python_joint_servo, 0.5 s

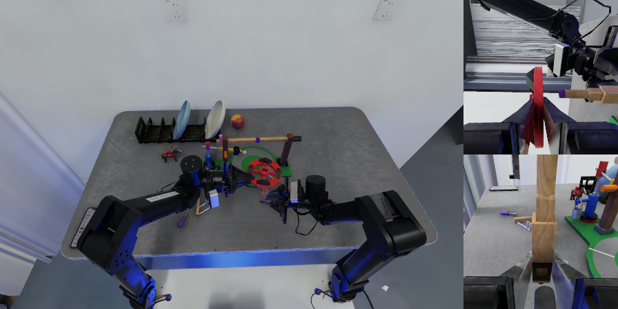R joints 11 94 27 38 -62 -28, 289 -90 90, 23 94 -24, 97 -24 0, 20. L joints -29 95 48 48 62 89, 280 -32 237, -2 -100 2, -3 -2 -100, 10. Camera -106 49 832, 63 -3 -78, -4 -100 1
right.servo_j([0.189, 1.637, 0.468, 0.659, -1.078, -0.481])
right.gripper.move(0.020)
left.servo_j([-0.507, 1.655, 0.829, 0.840, 1.076, 1.553])
left.gripper.move(0.010)

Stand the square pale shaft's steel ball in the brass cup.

right.gripper.move(0.000)
left.servo_j([-0.533, 1.674, 0.817, 0.843, 1.083, 1.608])
left.gripper.move(0.000)
